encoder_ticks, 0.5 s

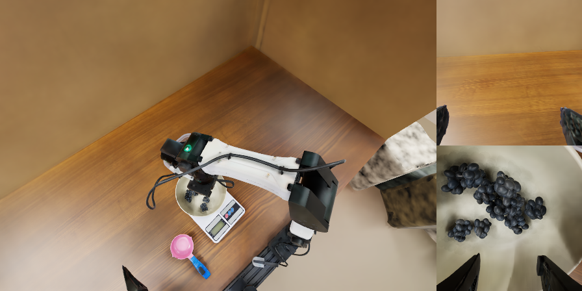R joints 25 106 86 -74 0 -3, 294 -113 117, -7 -3 -100, 47 -88 0, 45. L joints 2 2 0 -6 6 3, 244 240 167, 99 -7 -11, -8 -100 -5, 96. Camera 144 -32 766, 33 -28 -90, -64 -77 0
2329,3252,3023,1202,2051,2009,45,2070,2066,2048,1985,2117,2085,96

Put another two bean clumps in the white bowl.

2300,3363,3331,1075,2049,2065,46,2070,2066,2048,1985,2117,2085,96
